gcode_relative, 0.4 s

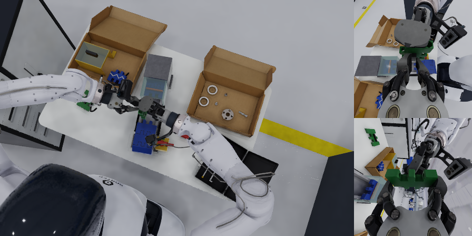R 428 40 290, 10 99 -5, -2 5 100, 94. L 416 58 289, 15 -88 -46, -98 -17 1, 10. Camera 174 -186 1321, 24 9 -97, 36 -93 1

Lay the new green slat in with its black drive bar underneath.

T1 G91 G1 X-0.5 Y0.0 Z0.0 A0.0 B0.0 C0.0 S74.1
T2 G91 G1 X-0.4 Y-0.2 Z-0.1 A0.0 B0.0 C0.0 S24.4
